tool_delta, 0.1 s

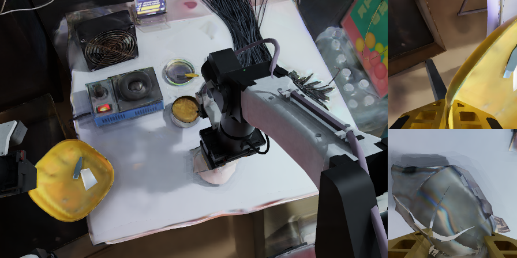R 106 650 243, 1 100 -4, 92 1 38, 38. L -259 658 184, 34 94 9, 93 -35 12, 3. Camera 711, 6 91 42, 100 -7 0

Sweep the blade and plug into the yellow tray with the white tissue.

R492508519500497498498 L498534511498501495497
